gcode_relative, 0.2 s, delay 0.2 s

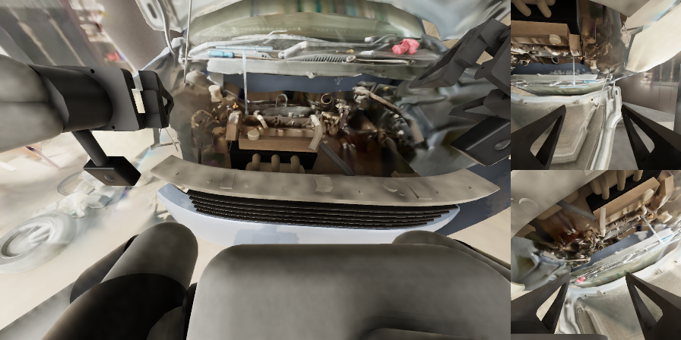R 326 -246 60, 79 3 -61, 27 88 39, 89. L 322 248 51, 93 -1 -38, 1 100 0, 89. Base. Camera 65 62 158, 68 -1 -73, 0 -100 1

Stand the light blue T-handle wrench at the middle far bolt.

M100 (base) 9.5 -3.9 0.0
